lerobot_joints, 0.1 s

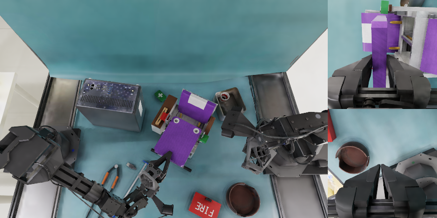R joints 12 -25 25 1 90 37, -49 -245 247, 0 1 -100, 89 -46 0, 0. L joints -33 26 18 90 83 -43, -53 0 186, 77 -63 -7, -7 2 -100, 20. Camera -189 14 860, 42 1 -91, 1 -100 0
{"right_j1.pos": 12.0, "right_j2.pos": -24.8, "right_j3.pos": 25.3, "right_j4.pos": 0.6, "right_j5.pos": 89.6, "right_j6.pos": 37.5, "right_grip.pos": 0, "left_j1.pos": -32.6, "left_j2.pos": 25.7, "left_j3.pos": 18.1, "left_j4.pos": 90.3, "left_j5.pos": 82.6, "left_j6.pos": -43.5, "left_grip.pos": 27}

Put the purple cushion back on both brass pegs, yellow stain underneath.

{"right_j1.pos": 12.0, "right_j2.pos": -24.8, "right_j3.pos": 25.3, "right_j4.pos": 0.6, "right_j5.pos": 89.6, "right_j6.pos": 37.5, "right_grip.pos": 0, "left_j1.pos": -28.2, "left_j2.pos": 29.2, "left_j3.pos": 19.0, "left_j4.pos": 97.2, "left_j5.pos": 83.0, "left_j6.pos": -47.6, "left_grip.pos": 0}
